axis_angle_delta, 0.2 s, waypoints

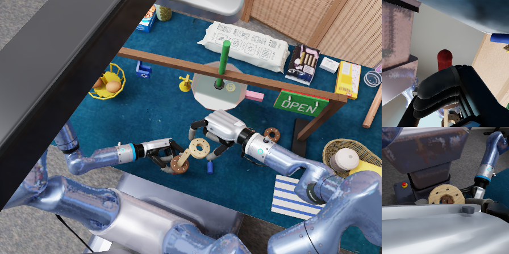R 257 -69 270, -64 41 -65, 46 88 10, 57, tips -23 68 136, -29 143 136, -29 83 76, -47 87 73, -63 88 64. L 212 -8 100, -42 -90 7, 87 -42 -26, 18, tips 32 88 132, 37 127 130, 36 85 76, 53 87 71, 70 91 66. Camera 21 -129 1083, 32 13 -94, 36 -93 0

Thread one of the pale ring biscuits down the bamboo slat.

right position: -0.7 2.1 0.1; rotation: 0.65 0.30 0.70 2.1; gripper: 1.2; thumb: 0.0 0.0 0.0; index: 0.0 0.0 0.0
left position: 0.1 0.0 0.0; rotation: 0.57 0.53 -0.63 0.4; gripper: 0.0; thumb: 0.0 -0.1 0.0; index: 0.0 0.1 0.0
